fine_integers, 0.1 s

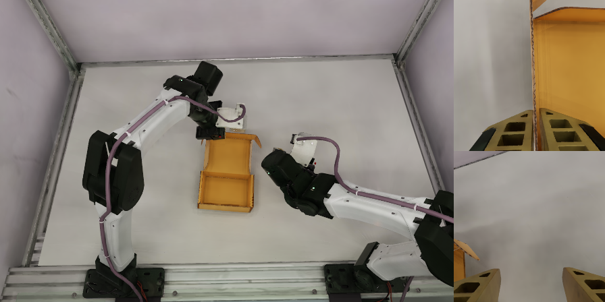R 295 -130 126, 83 -7 -55, -21 -96 -19, 46. L 376 51 118, 11 -36 -93, -99 9 -15, 2. Camera -141 21 943, 49 2 -87, -1 -100 -3
29501,-13042,12555,-26723,4220,-14627,4583,37586,5067,11812,19558,-21914,5182,151

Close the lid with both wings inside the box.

28482,-13281,11220,-27176,3026,-11467,4632,37105,3658,15928,19283,-22389,7550,14
